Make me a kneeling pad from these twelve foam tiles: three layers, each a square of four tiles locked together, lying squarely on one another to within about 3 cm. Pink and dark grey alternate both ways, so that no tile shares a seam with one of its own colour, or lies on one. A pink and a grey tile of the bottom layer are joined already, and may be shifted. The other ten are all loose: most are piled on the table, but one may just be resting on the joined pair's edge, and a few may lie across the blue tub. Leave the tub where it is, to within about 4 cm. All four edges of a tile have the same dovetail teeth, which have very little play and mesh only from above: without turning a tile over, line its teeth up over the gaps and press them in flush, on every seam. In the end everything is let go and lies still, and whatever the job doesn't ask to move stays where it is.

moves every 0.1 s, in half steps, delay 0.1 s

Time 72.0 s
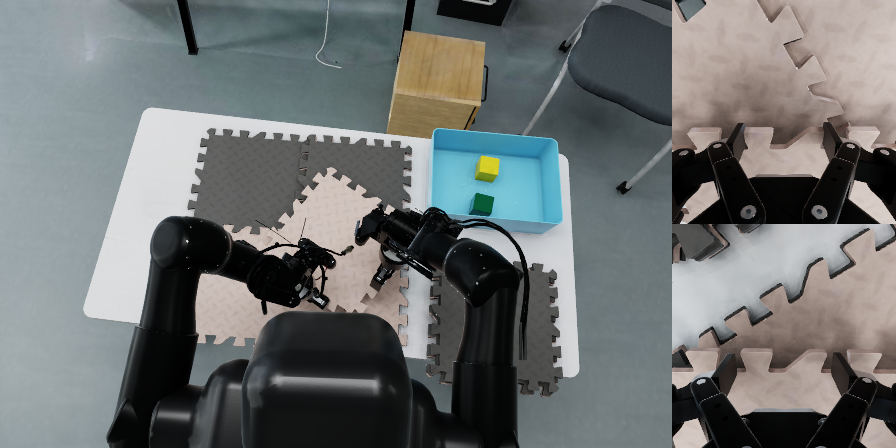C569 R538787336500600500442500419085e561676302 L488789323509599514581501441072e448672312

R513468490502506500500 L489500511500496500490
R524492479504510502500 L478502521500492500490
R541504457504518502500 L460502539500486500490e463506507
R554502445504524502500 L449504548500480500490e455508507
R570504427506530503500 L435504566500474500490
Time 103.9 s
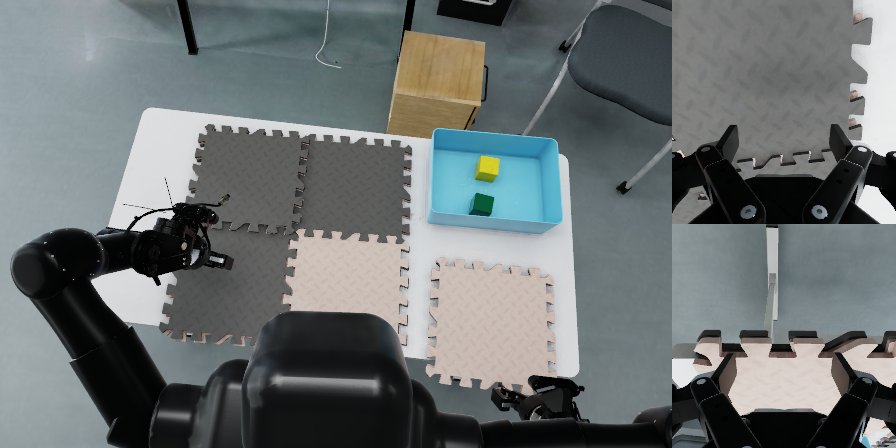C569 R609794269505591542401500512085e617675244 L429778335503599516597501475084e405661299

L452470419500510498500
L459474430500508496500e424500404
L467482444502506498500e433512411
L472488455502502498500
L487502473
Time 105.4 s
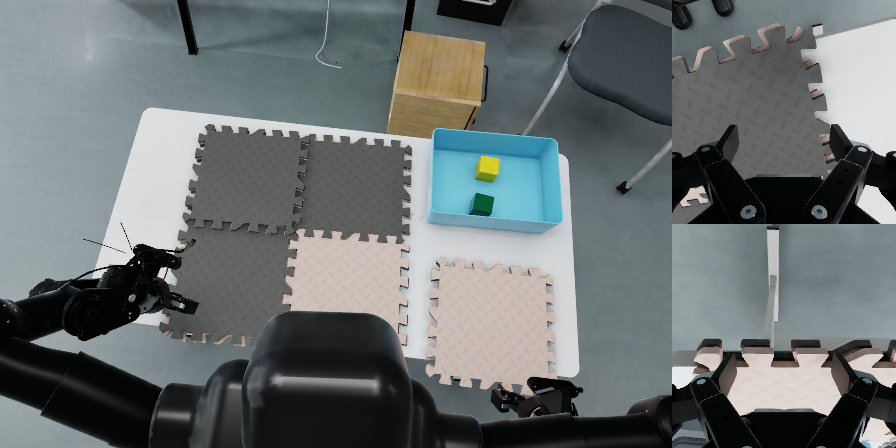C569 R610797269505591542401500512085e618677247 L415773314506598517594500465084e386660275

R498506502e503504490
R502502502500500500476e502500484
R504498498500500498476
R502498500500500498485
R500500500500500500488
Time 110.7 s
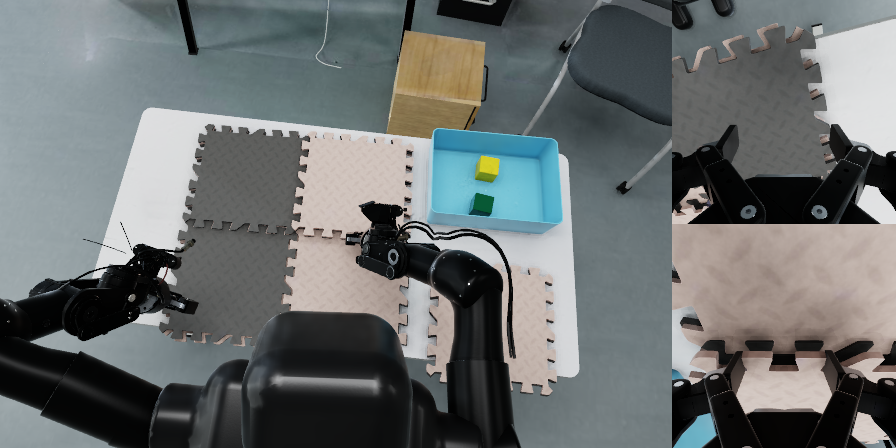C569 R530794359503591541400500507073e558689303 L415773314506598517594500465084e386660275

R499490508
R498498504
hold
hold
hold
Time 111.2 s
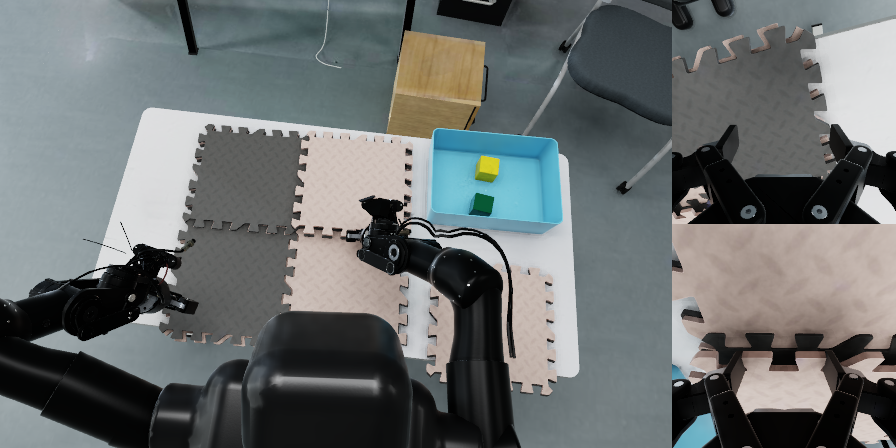C569 R530792360503592539400500507073e558689303 L415773314506598517594500465084e386660275

hold
R500504498500500500505
R502508500
R502506500
R502502502
R500504504
R503506508
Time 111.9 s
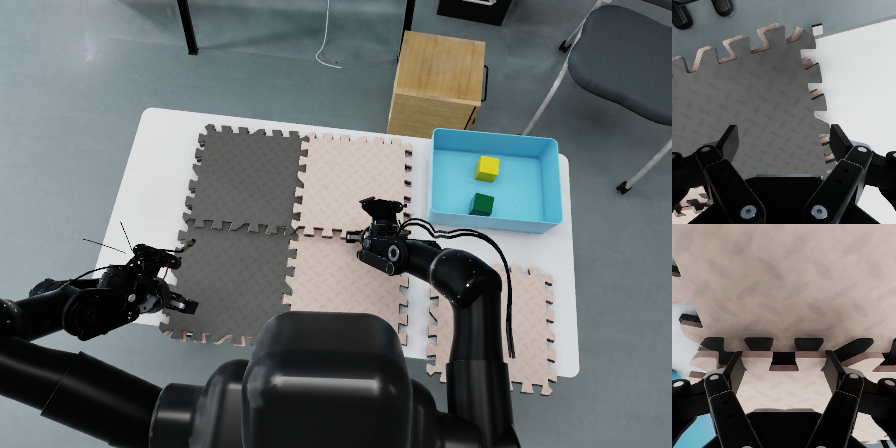C569 R529794360503592539400500507073e557689303 L415773314506598517594500465084e386660275

R502506502
R502506496
R499506492
R499508490
R500508496
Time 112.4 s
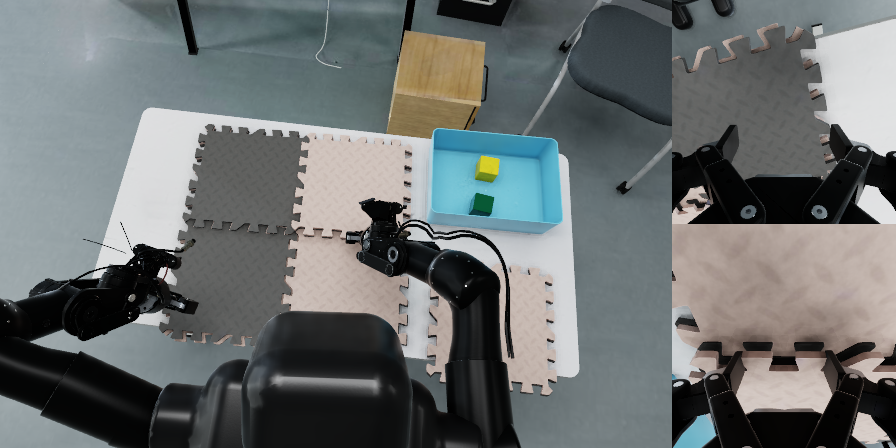C569 R529795359503592539400500507073e557691303 L415773314506598517594500465084e386660275

R500508500
R500510504
R502512504
R502508502
R502504500
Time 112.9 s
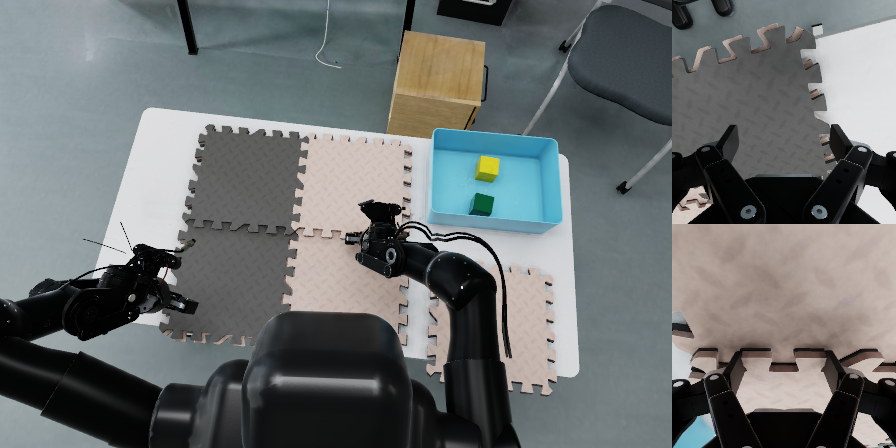C569 R529797360503592539400500507073e556692303 L415773314506598517594500465084e386660275

R502502500500500500514
R502502500500500500513
R502500500500500500509
hold
hold
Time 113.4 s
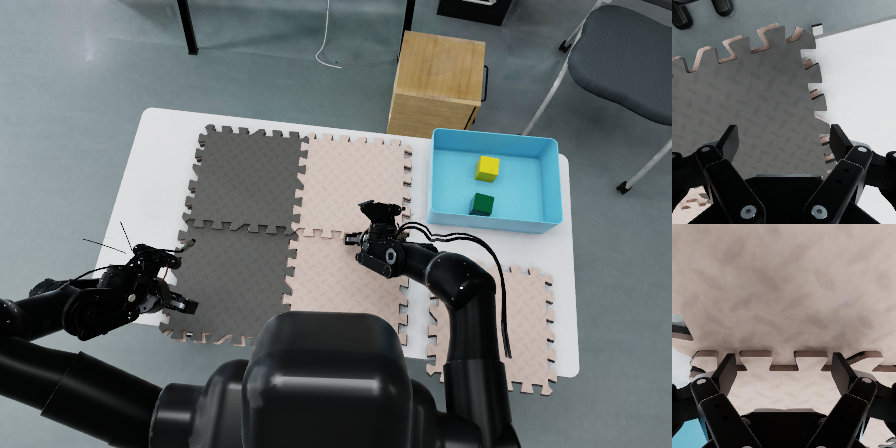C569 R529798360503592539400500507085e557692303 L415773314506598517594500465084e386660275

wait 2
R504486498
R505470493
R523468473
R540474451
R562486426496502498500
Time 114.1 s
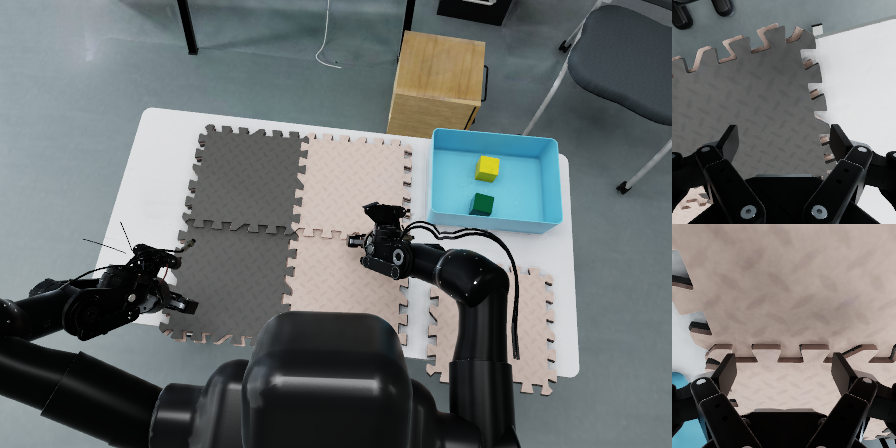C569 R532793355502592539400499507085e561687302 L415773314506598517594500465084e386660275

R572490415
R579496406e548452484
R581500402498502500500e542458483
R581500400
R579500400496504500500
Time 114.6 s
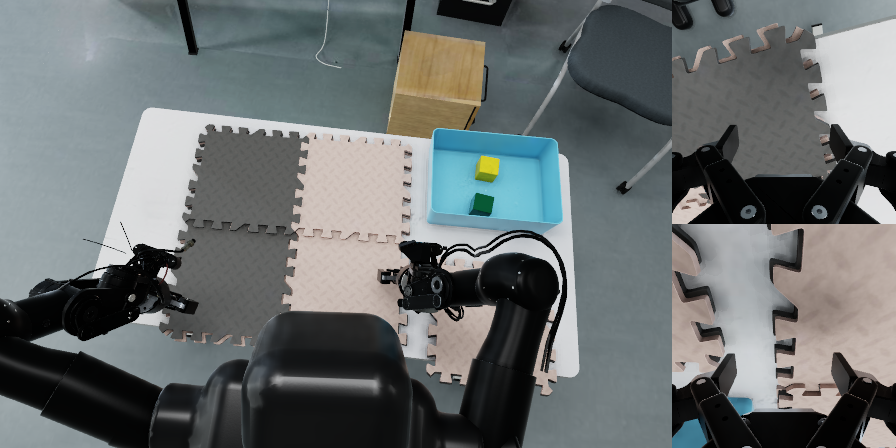C569 R551792332503592538400500507085e575676299 L415773314506598517594500465084e386660275

R578502398496504500500
R581502400
R580504396496504500500
R580504396496506500500
R580504398496504498500
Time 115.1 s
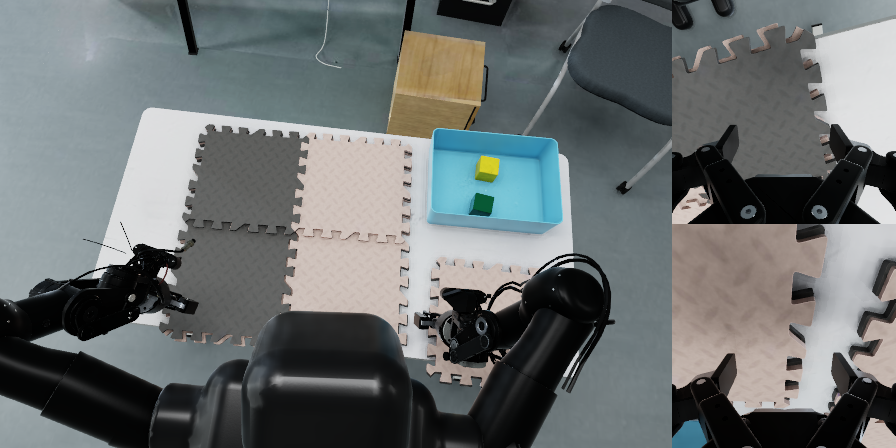C569 R571792307503593537400500508085e589674291 L415773314506598517594500465084e386660275

R582506395496504498500
R577504402e571510437
R573504405496506498500e574506425
R569504417496508498500
R560506428498506500500
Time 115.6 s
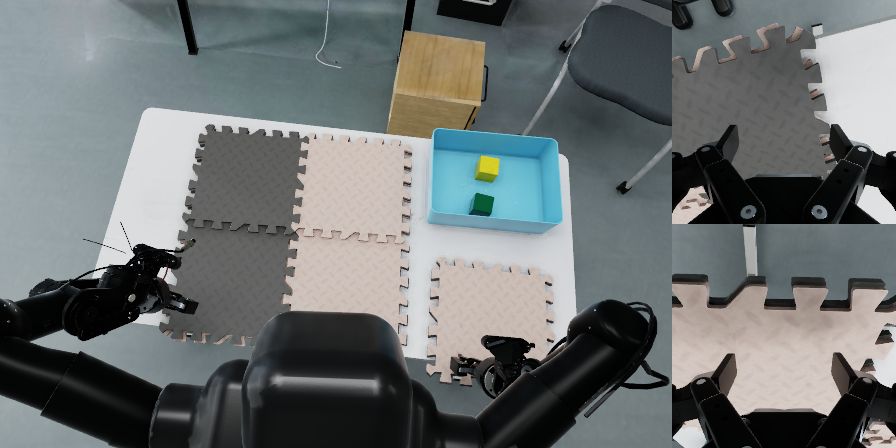C569 R589793283503594535400500509085e604676279 L415773314506598517594500465084e386660275

R548508446e538504443
R541512455e535502441
R527514475
R515518488
R504512498e508506483
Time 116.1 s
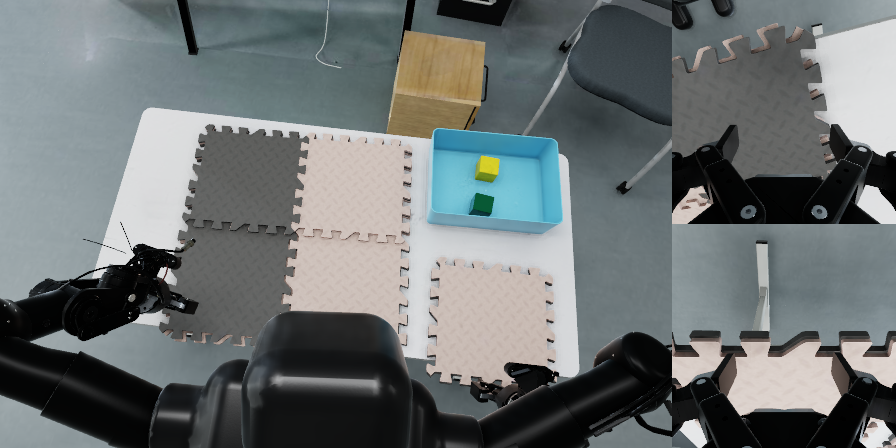C569 R598796271504594534401500511085e611678268 L415773314506598517594500465084e386660275

R502504500e508498483
R506500501
R504500502
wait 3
R502508502
R502516500
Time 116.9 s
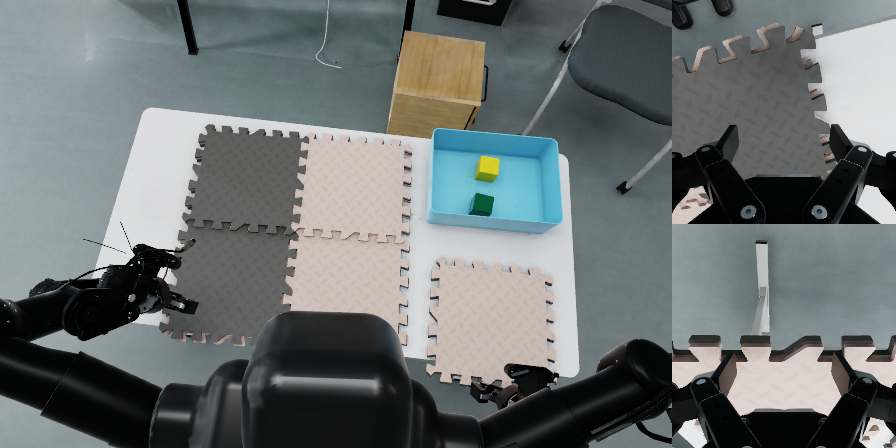C569 R599797271504594535401500511085e613679265 L415773314506598517594500465084e386660275

R500516498
R498512498e511506475
R498508500e516500464
R506504499
R504502498498502498476
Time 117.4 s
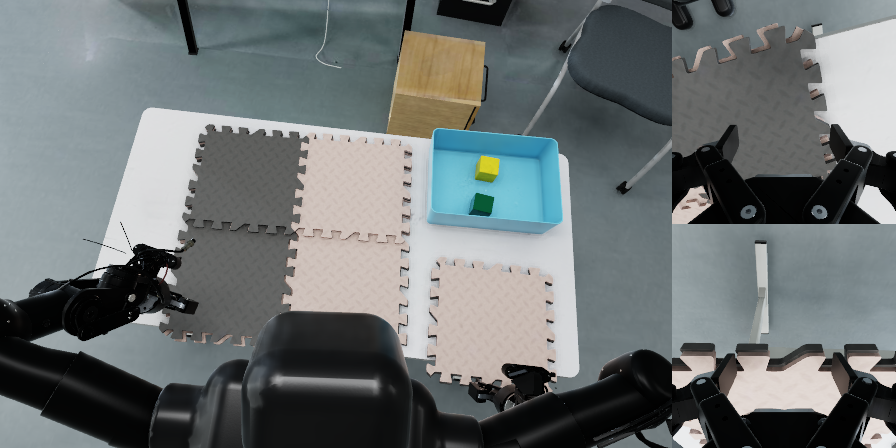C569 R598800272504594535401500511085e614681262 L415773314506598517594500465084e386660275

R502502498498500498476
R498500500500500500484e509496475
R498500500500500502488e509496475
R500500498500502502489
R500500500500500500489
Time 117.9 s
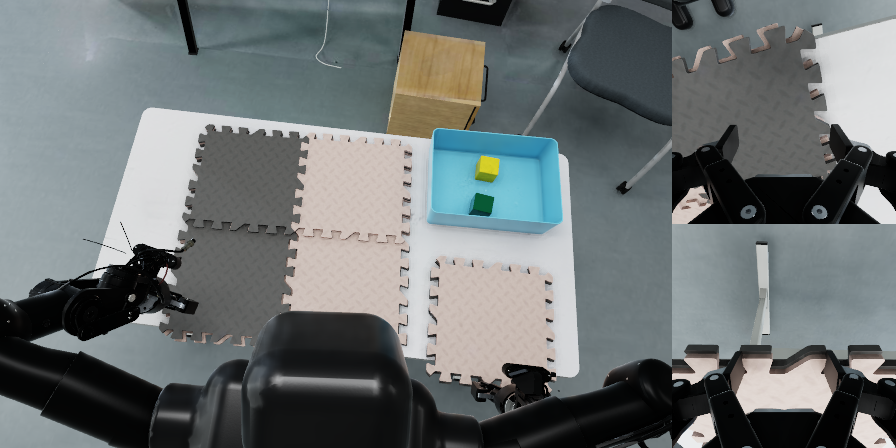C569 R599800271504594534401500512073e615681260 L415773314506598517594500465084e386660275

hold
hold
hold
hold
hold
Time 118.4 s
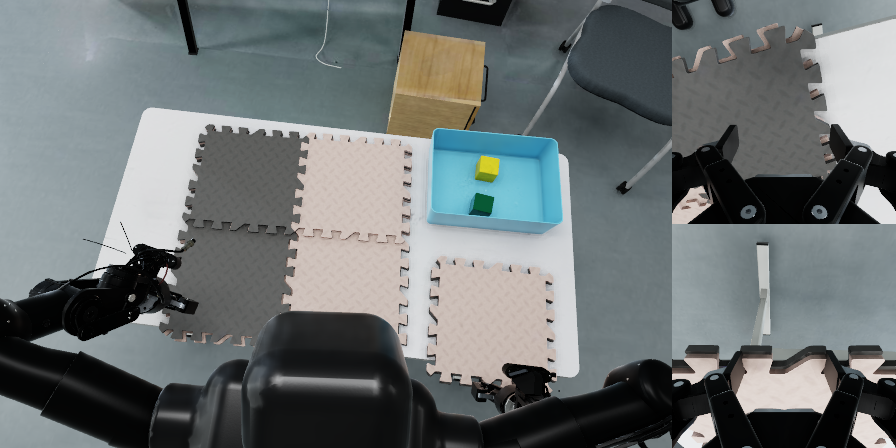C569 R599800271504594534401500512073e615681259 L415773314506598517594500465084e386660275

hold
hold
R500484500
R502468502500498500490
R511444511500492498490
R517426520502486500490e500448278
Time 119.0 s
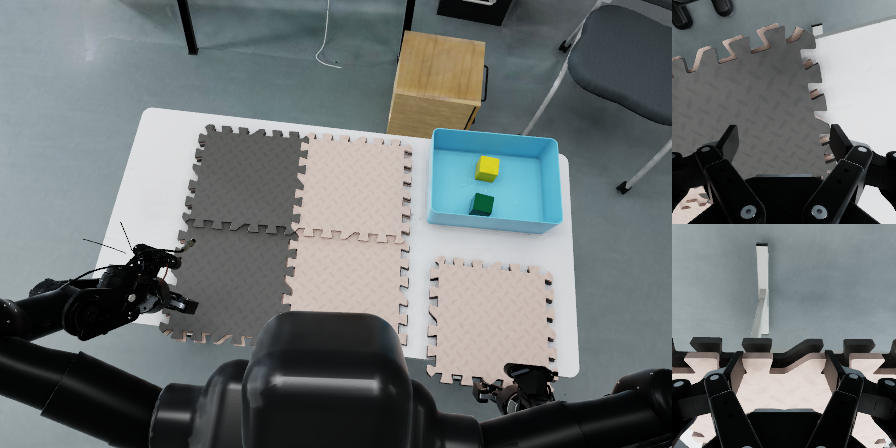C569 R599796271503595532400500508073e615677252 L415773314506598517594500465084e386660275

R517404540506478501490e472482229
R526382551508470499490e451494278
R517380554505460495490e456492370
R500394550503454494490e475490447
R448446557504456498490
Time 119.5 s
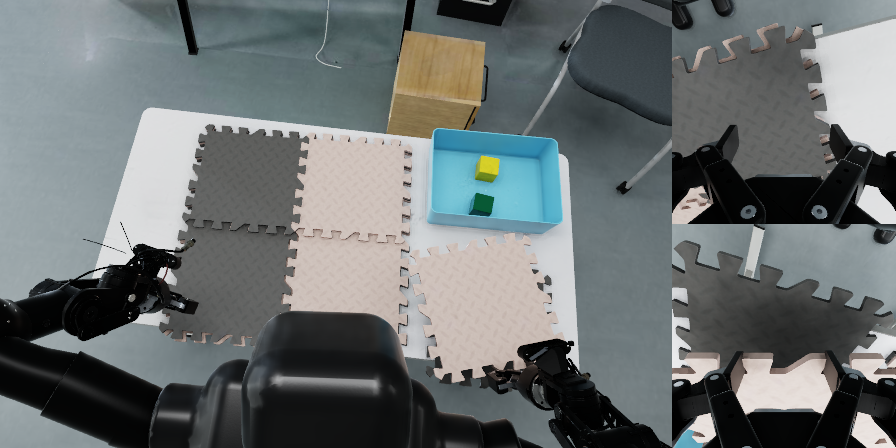C569 R599773280492594532403499477073e612670217 L415773314506598517594500465084e386660274

R410488555500456500490
R383502552500456502490 L504484500
R377506551500458502490 L506470499
R374520541498464502490 L536480500500506498500
R376532537500468500490 L564498496498512500500
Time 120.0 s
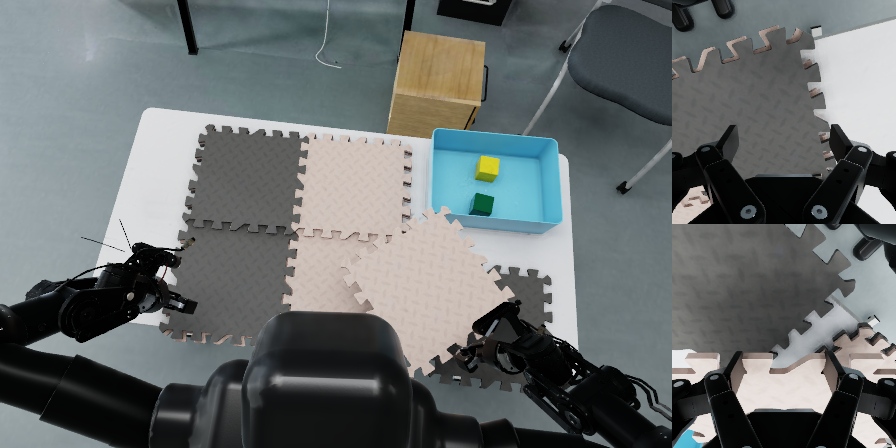C569 R575770294481594529417500445073e616671237 L417770314506599516594500465084e386659274

R377538529498468500490 L587516484494518503500
R374540527498470500490e459550648 L598528476493522505500
R383540528500476500490e449558629 L600532474491522505500
R386540520498478502490 L600532474490522503500
R401534518498480502490 L588526477494520503500
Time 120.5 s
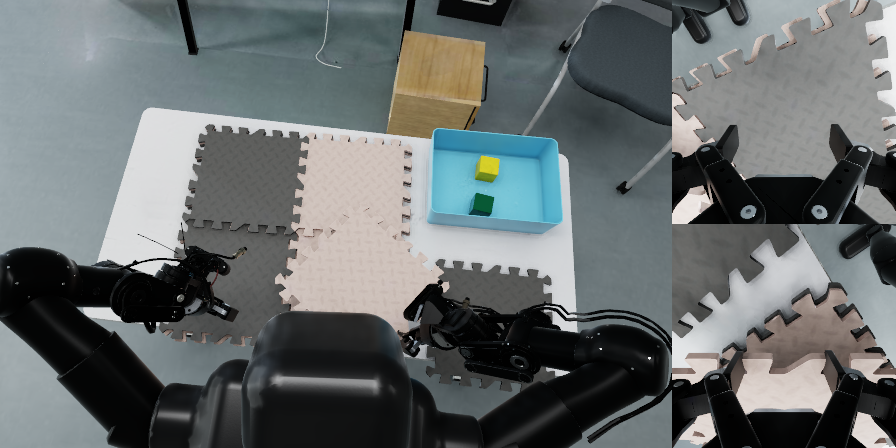C569 R545780303476594524432501427073e608680273 L440774311506599511588500452084e402657294

R413530516498484502490 L575522483496518502500
R431524514500488500490 L559522487496514502500
R445520511500490500490 L545522493496510502500e574508533
R461514507500494500490 L526522495e561504523
R474510505498496500490 L508520501
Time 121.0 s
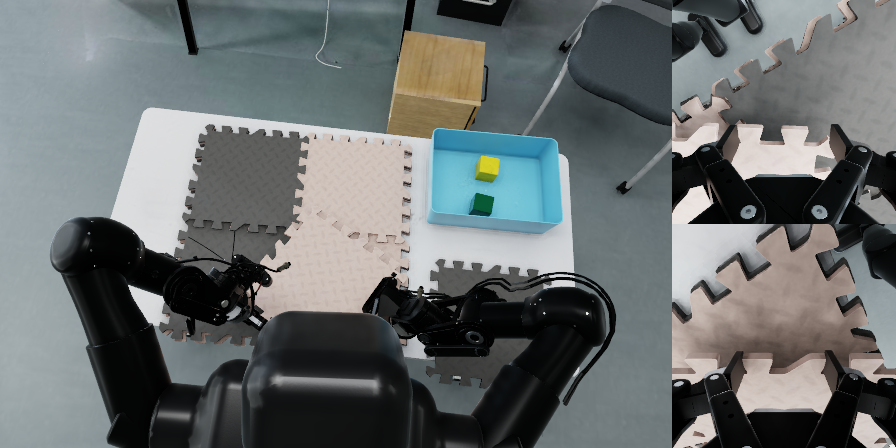C569 R527786307472594521441500419073e595688289 L456780308506600507582499443084e420662307

R486504502 L500512500
R496502500 L500504498
hold
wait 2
L500508498
L500516496500498502500
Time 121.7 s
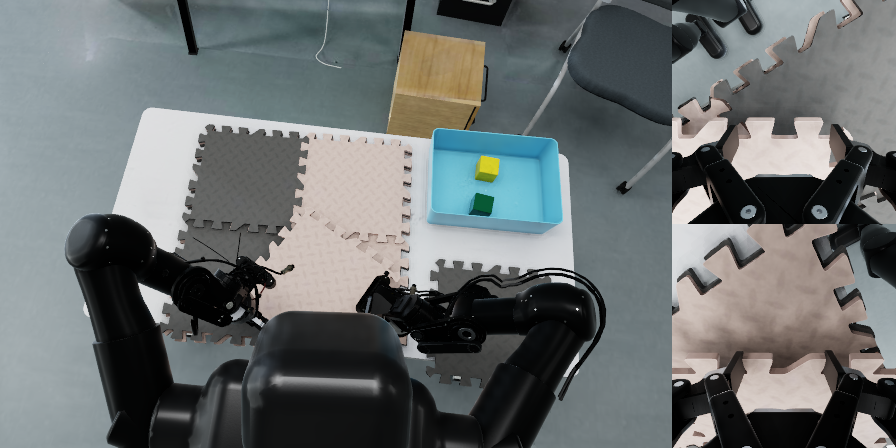C569 R525787308472594520442500419073e593689291 L457782308505600507581500442084e424663308

L498520496
L498520498e525508509
L500516500e527502507
L498512500
L500506502
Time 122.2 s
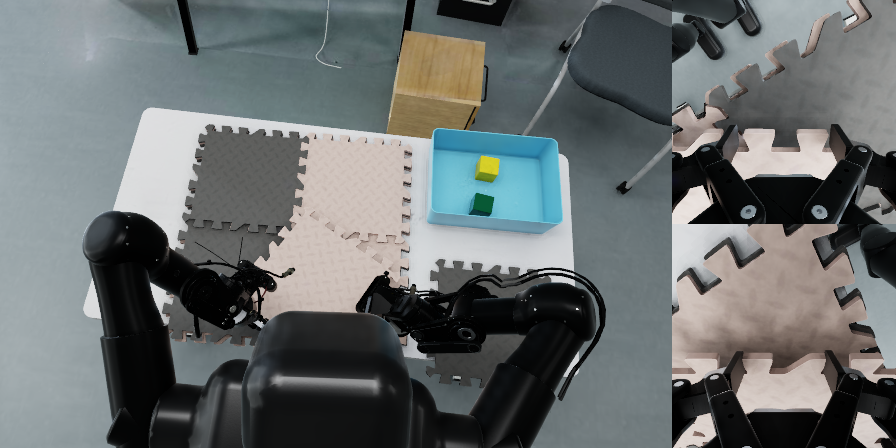C569 R525787308472594520442500419073e593689291 L456787307505600507582500443084e428665310

L498506498
L500502500500500500475
L500500500500500500475e514494500
L500500500500500500485e514494500
L500498502500500500487
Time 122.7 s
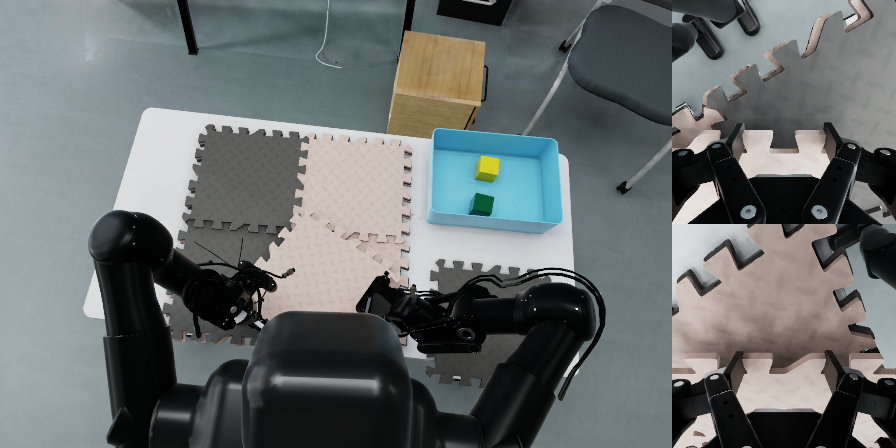C569 R525787307472594519442500419073e593690291 L456788307504600507582500443073e429666311

L500500500500500500487
L500500500500500500488
R500498502502500500514
R500498502502500500514
R498492500500500500510
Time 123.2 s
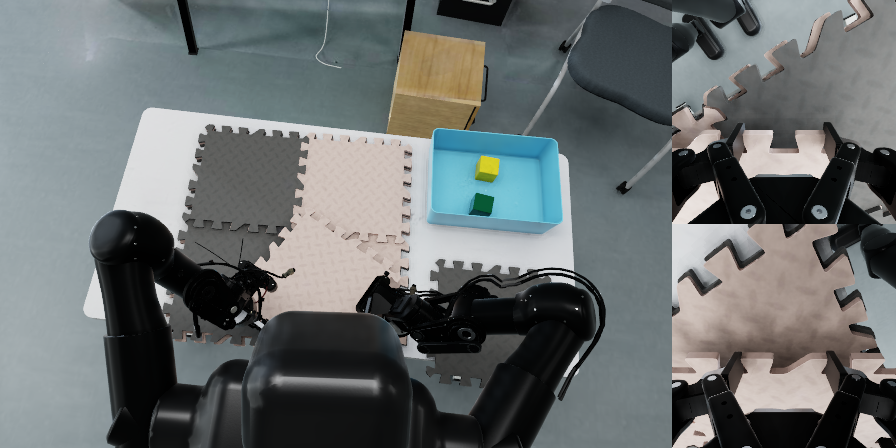C569 R525787307472594520442500419079e593689291 L456787307504600507582500443072e430666311

R498486500
R500466500
R502450500
R517468504502498498500 L483500496500494500490
R535494504502496498500 L465502490500488500490e485496496
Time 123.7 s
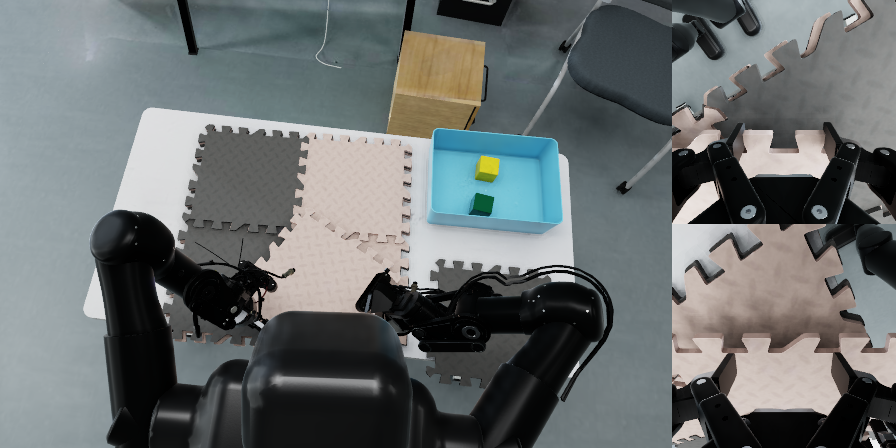C569 R525780307472594519442500419085e594685289 L456787307504600507582500443072e429666310

R558510499497492494500e527476477 L439506479500476500490e465500494
R574512497497492492500e531474470 L422506475500470500490
R599514502499492490500 L401508466498462500490
R615516498497488490500 L391508461498456500490
R627518501497488488500 L397508460496458500490
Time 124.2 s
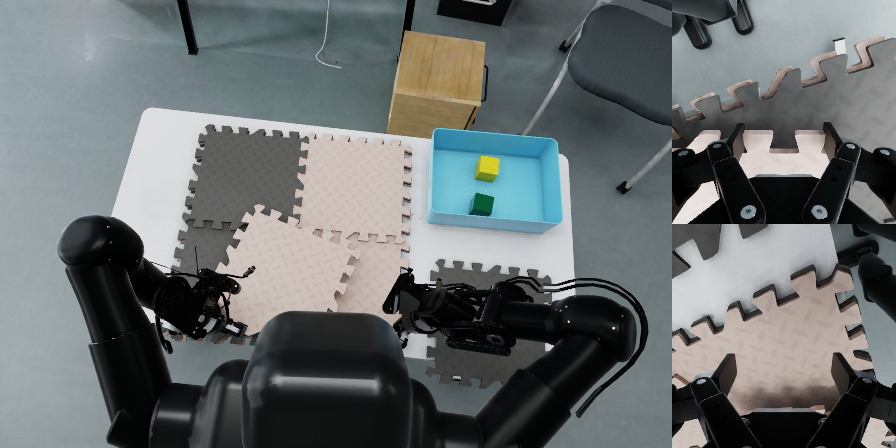C569 R542782306475596515451501413085e602679282 L437789302502600509594501466072e418666307

R627518503497490488500 L409508467498462500490
R627518501497490488500 L433514476500472500490
R629518501499488488500 L447522480498478500490
R629518501499488488500 L473524489498488498490
R627518499497488488500 L489524495
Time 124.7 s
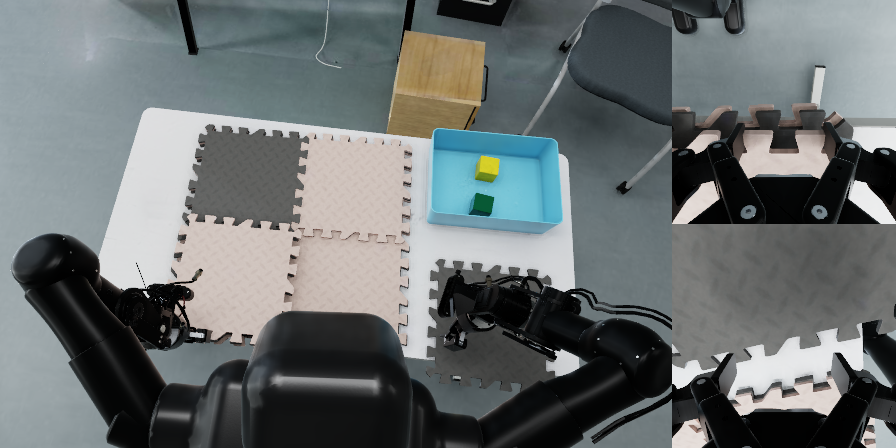C569 R574787306483598509464502407085e609674272 L419792296500600508600500491072e404668301

R627518499497488488500 L500516496
R629518499497488488500 L500506496
R628518495497488488500
R626518495497486488500
R620518494495488489500e485514528
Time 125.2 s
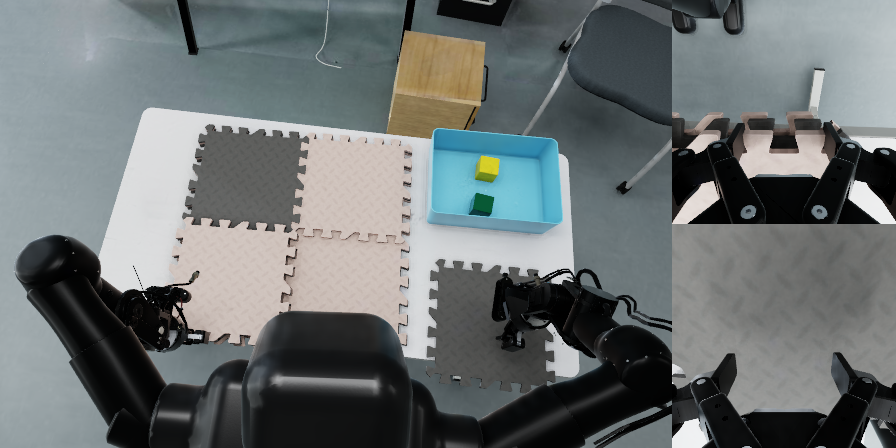C569 R606791306491599505477502403085e610676269 L418795295500600508600500492072e403671302

R612520495495488489500e482520536
R597516499497488488500
R582514496497490490500
R566516494497492494500
R554518496497494494500e485536526
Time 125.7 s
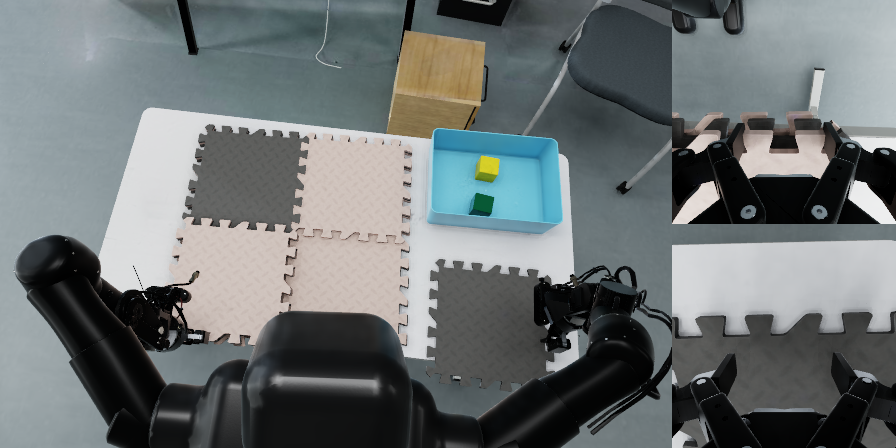C569 R631795305498600501487501401085e608682275 L418795295500600508600500492072e403671302

R530520498e481528526
R516520498
R504514500
R502506498
hold
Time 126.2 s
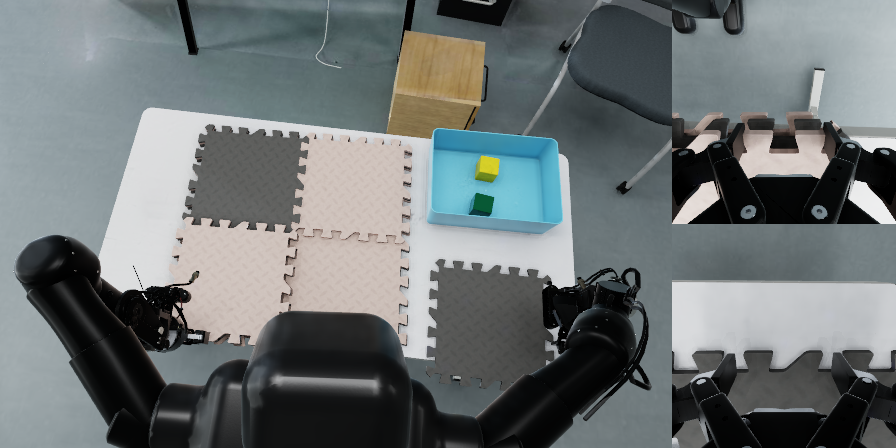C569 R636799304500600500489500401085e606688278 L418795295501600508600500492072e403671301

hold
L502492500498500500490
L502486498494500501490
L502492502
L502500502
hold
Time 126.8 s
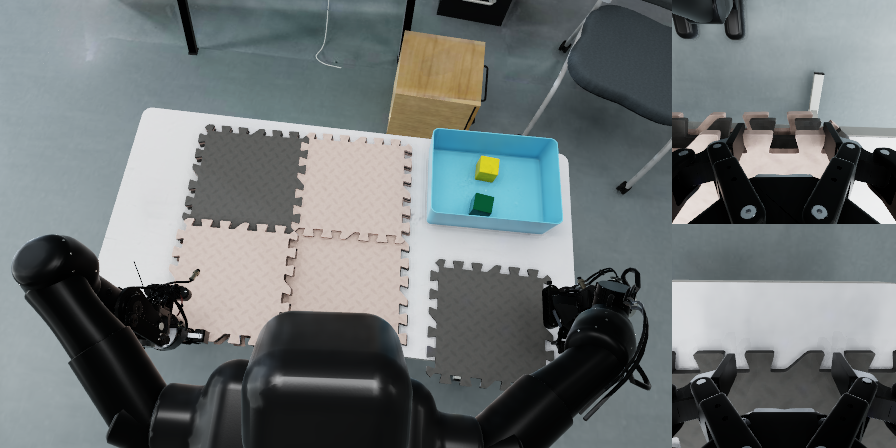C569 R636799305500600500489500401085e606688278 L418794295500600505600500492072e403669301

hold
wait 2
L498500502502500500504
L498502500
L500504498500500500490
hold
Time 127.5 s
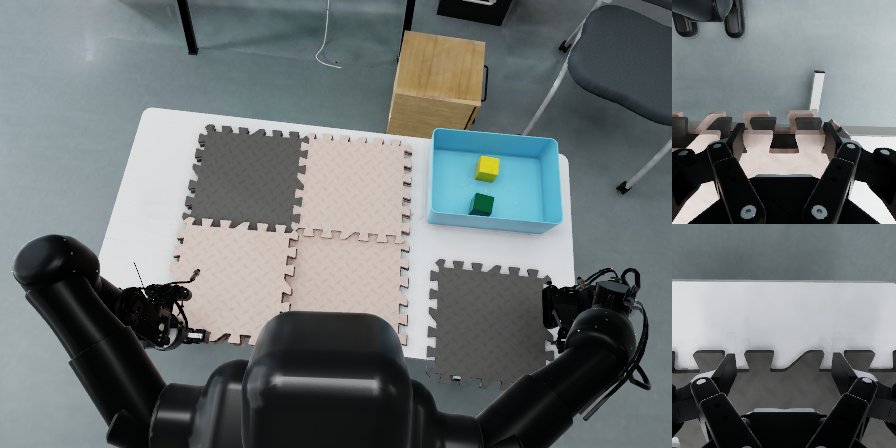C569 R636799304500600500489500401085e606688278 L418794295500600506600500492072e403669301

L502504500500500500504
L506506499
L500506500500500500490
L494506501
L490506503500500502504
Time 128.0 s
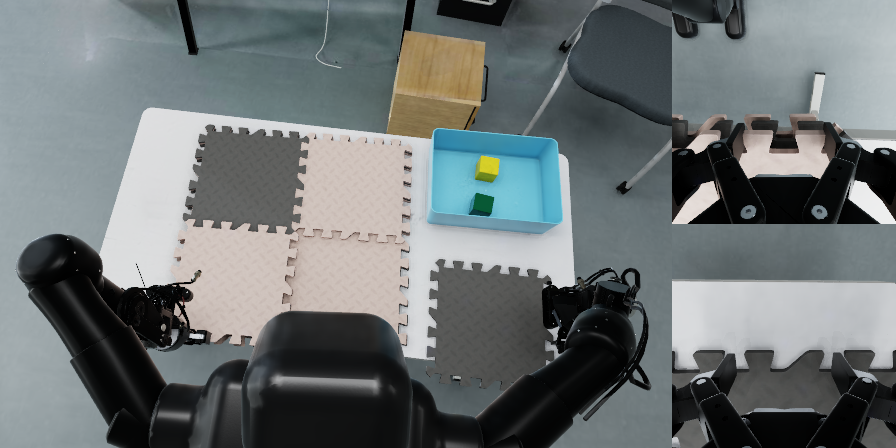C569 R636799304500600500489500401085e606688278 L418795295500600505600500492072e403671302

L490508501
L496508500500500500490
L500506502
L502510502500500500504
L504516500
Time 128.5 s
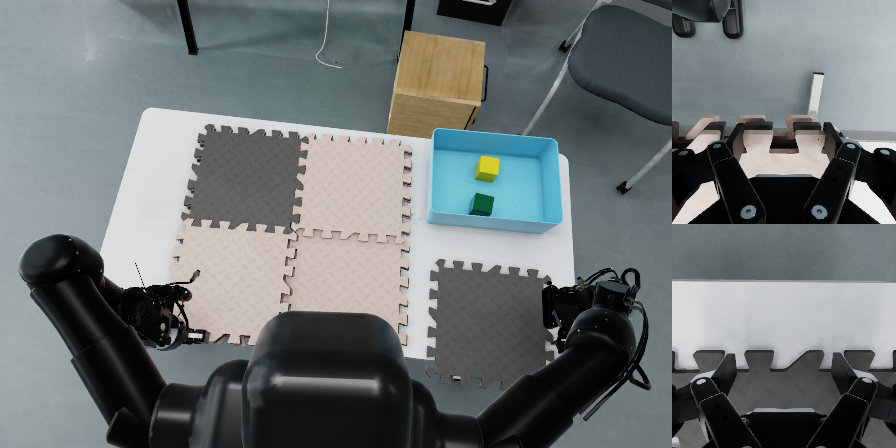C569 R636799304500600500489500401085e606688278 L417797296500600505600500493073e403672302

L502512500500500500490
L500504500
L500500500500500500514
L500500500502500500513
L500500500502502500509
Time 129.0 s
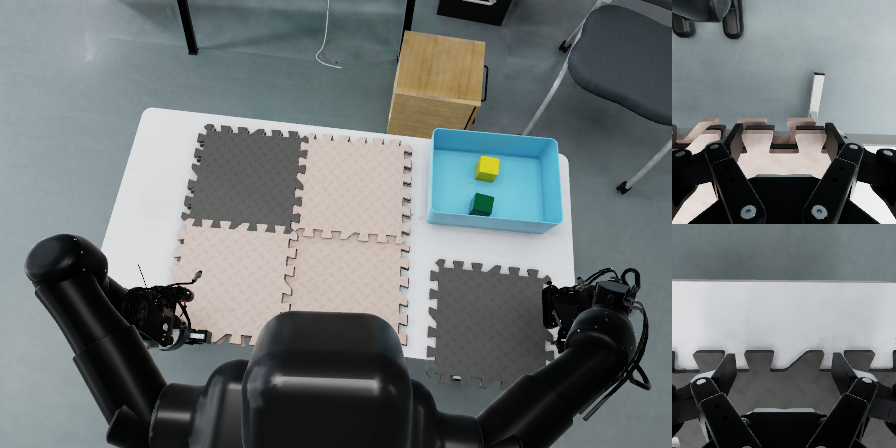C569 R636799304500600500489500401085e606688278 L418798296500600505600500493079e404674303

hold
hold
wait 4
L500486500
L500470500
L498450520504506500500
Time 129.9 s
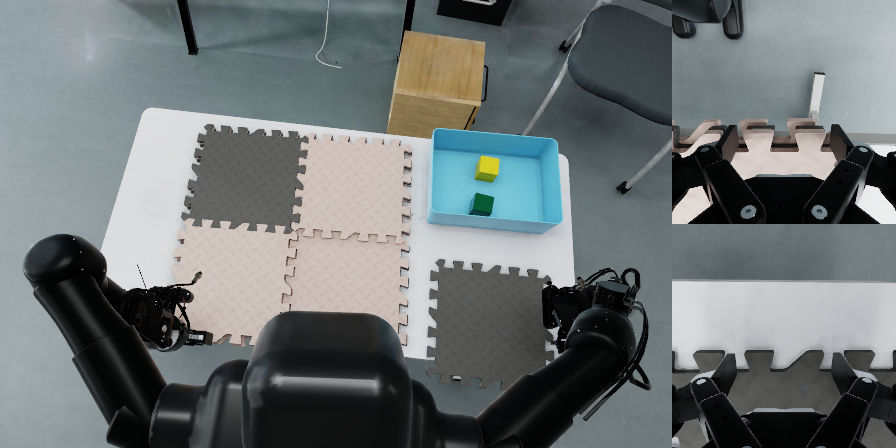C569 R636799304500600500489500401085e606688278 L418797295500600505600500492084e404672302

L496438535506512499500
L496430555510518497500
L496424567514524496500
L494428567514522496500
L495436561512518497500
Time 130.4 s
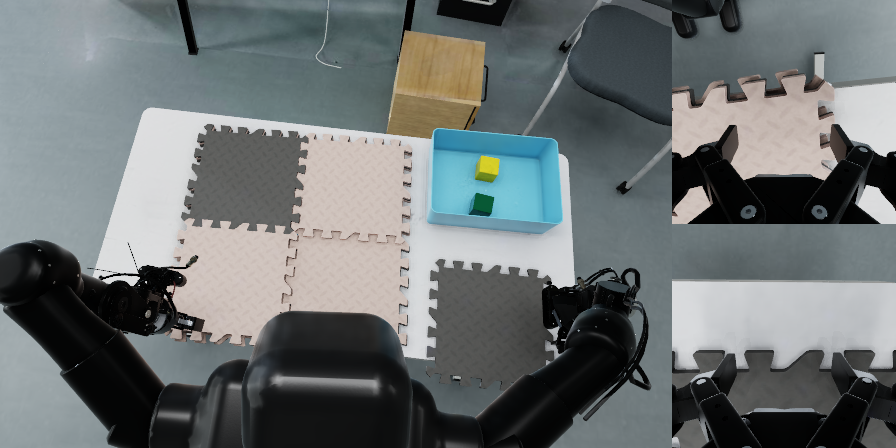C569 R636799304500600500489500401085e606688278 L416781304503599510597500476084e403655294

L494448553512516499500
L495458545510514499500
L497486527506508499500
L498508516
L500510504
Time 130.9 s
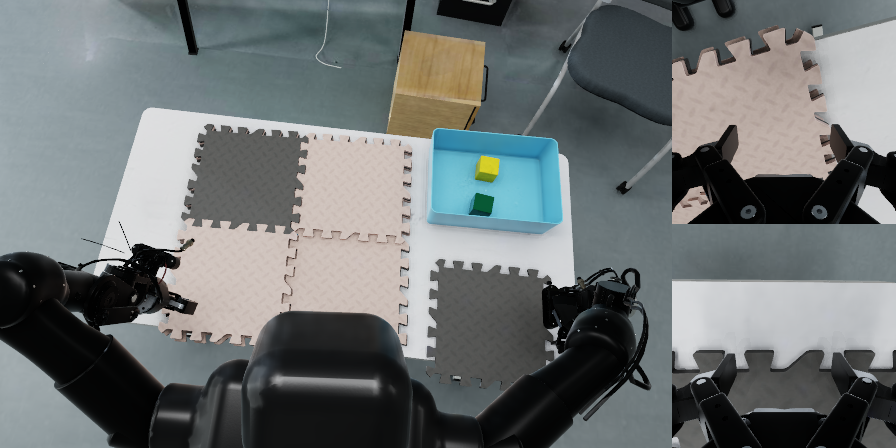C569 R636799304500600500489500401085e606688278 L415772314506598516594500465084e404647288

L500502504
L500500504
L500500504
hold
L500498504
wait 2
R500508500
R498516500
R498516502
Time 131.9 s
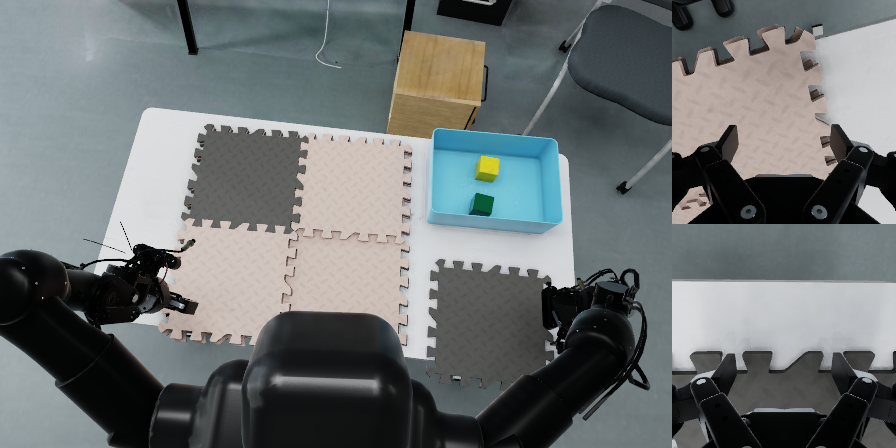C569 R636801304500600500489500401085e605689278 L415773314506598516594500465084e404648289

R500512502
R502506502
R502504504
R500502504502498500476
R500500502500498500476
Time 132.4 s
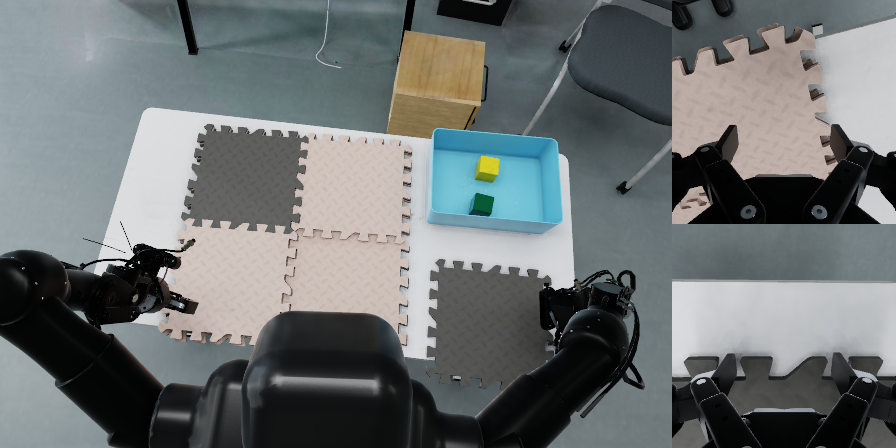C569 R636803305500600500489500401081e605692279 L415773314506598517594500465084e404648289

R500498500500500500485
R500500502500500500488
R500500500500500500489
R500500500500500500489
R496484500
R492466501
R467458512
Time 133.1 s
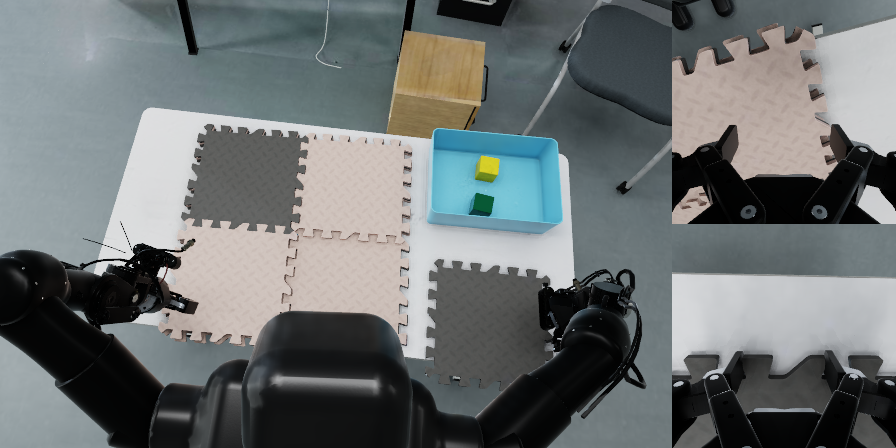C569 R635801304500600499490499400073e605689279 L415773314506598517594500465084e404648289

R440460519
R403466528e469430526
R387470530e458436535
R375476531500494500490
R371482534
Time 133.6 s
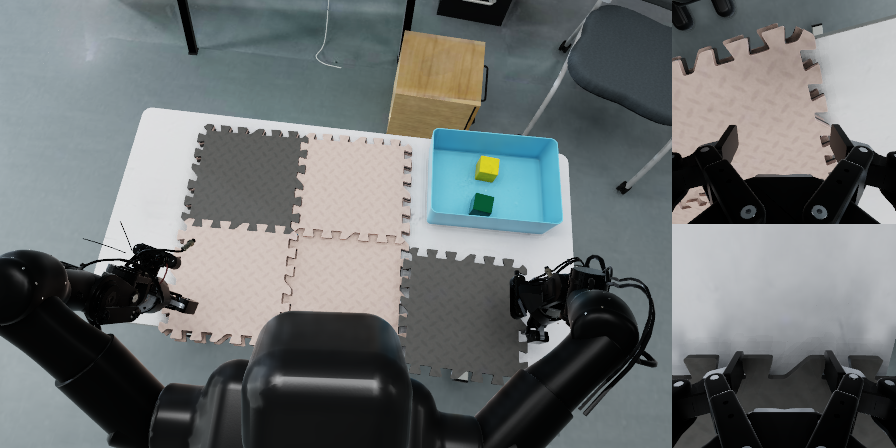C569 R614793309500600500489500401073e599674283 L415773314506598517594500465084e404648289

R367490532
R367494532
R367496530
R369496530500494500490
R373496529500494498490
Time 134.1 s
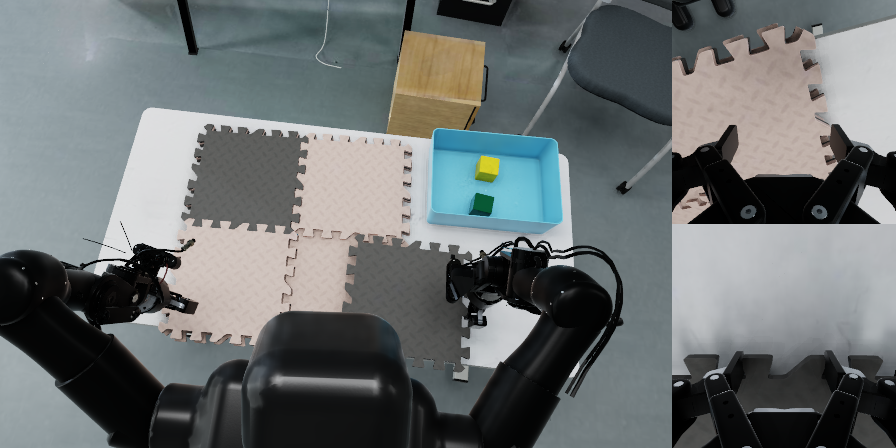C569 R581791317500600500490500401073e587670292 L415773314506598517594500465084e404648289

R379496529
R392498525
R408498525
R430506520
R443514515
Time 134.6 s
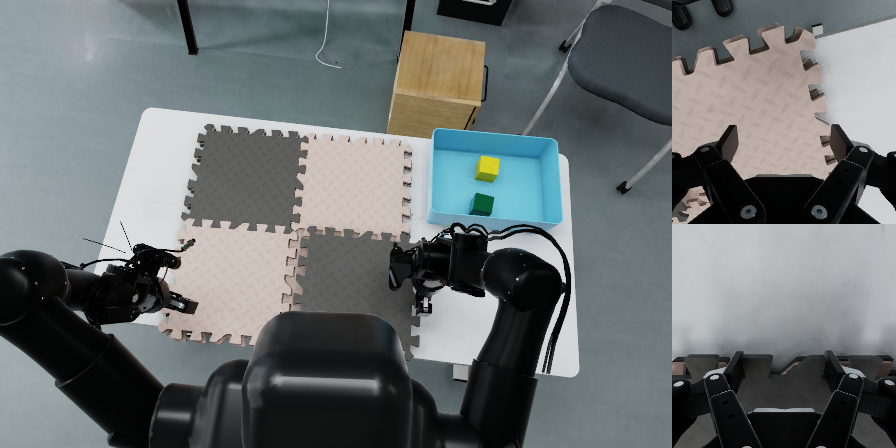C569 R553791323501600500492500400073e572672299 L415773314506598517594500465084e404648289

R470520506
R488522503
R500514502
R500504502
R500500504
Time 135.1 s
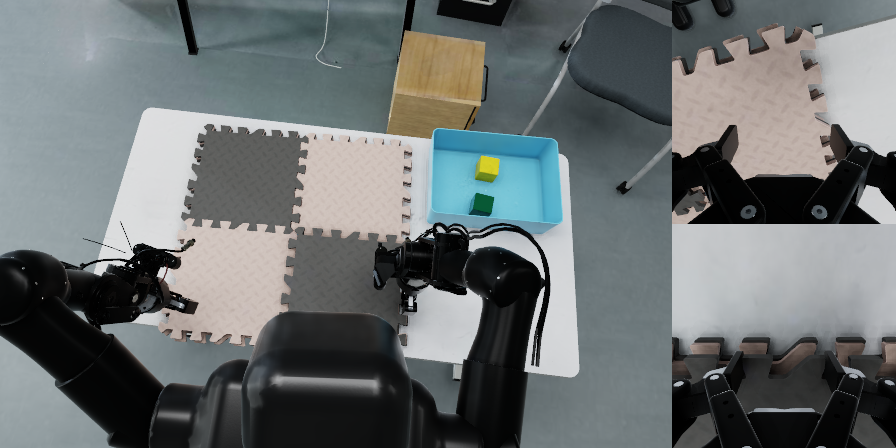C569 R548795324501600500492500400073e567677301 L415773314506598517594500465084e404648289

R500500504
hold
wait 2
R502490502500498496490
R502480504499498494490
R500488504
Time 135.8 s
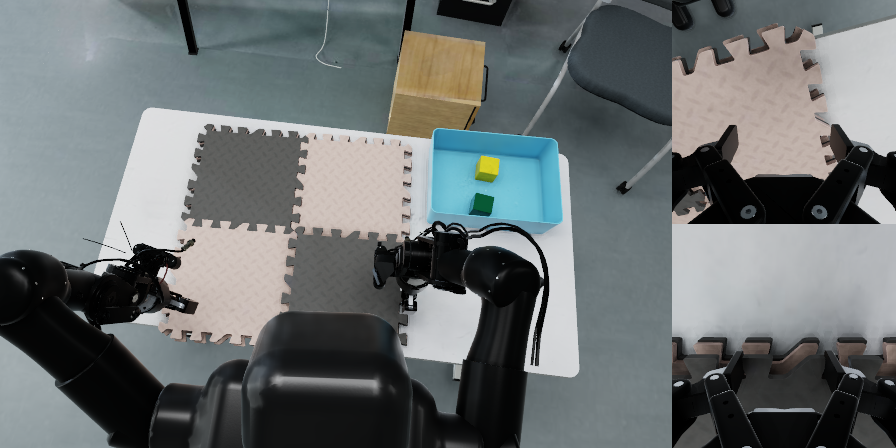C569 R548794325503600500493500400073e567676301 L415773314506598517594500465084e404648289

R498500500
R500504498
hold
hold
hold
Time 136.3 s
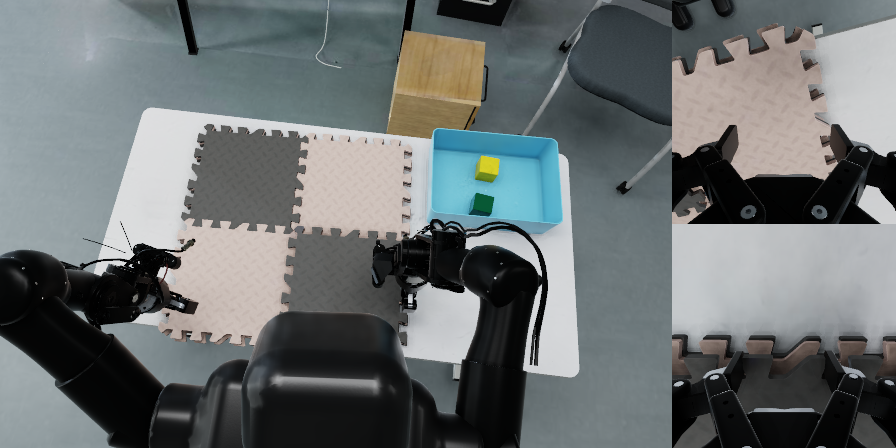C569 R548793325503600500493500400073e566675301 L415773314506598517594500465084e404648289

R500502498500500500505
R502506498
R502506498
R500504500
R497504504
R497506506
